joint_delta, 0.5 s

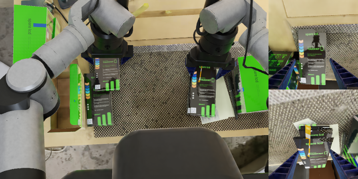R joints -62 -41 59 -63 -83 92 -51, 332 -214 59, -32 5 -95, -14 -99 -1, 78. L joints -75 23 -68 -51 77 88 46, 391 90 70, -16 8 -98, -3 -100 -8, 88. Camera 133 20 1135, 15 -1 -99, -6 -100 0

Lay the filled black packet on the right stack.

R503508506521503488486482 L507497495507498490506499
